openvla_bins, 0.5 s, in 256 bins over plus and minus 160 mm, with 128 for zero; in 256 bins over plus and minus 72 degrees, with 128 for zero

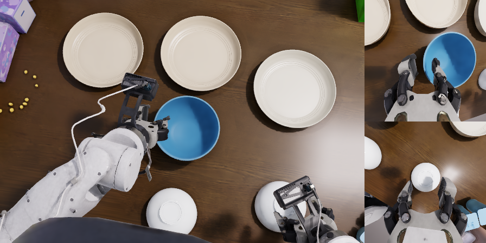R 229 181 915, -24 -31 92, 90 -42 10, 68. L -59 -6 983, 29 -33 90, 95 24 -22, 36. Camera 1025, 0 -25 -97

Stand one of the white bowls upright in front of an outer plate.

126 129 150 128 129 129 61 127 119 80 128 128 128 77
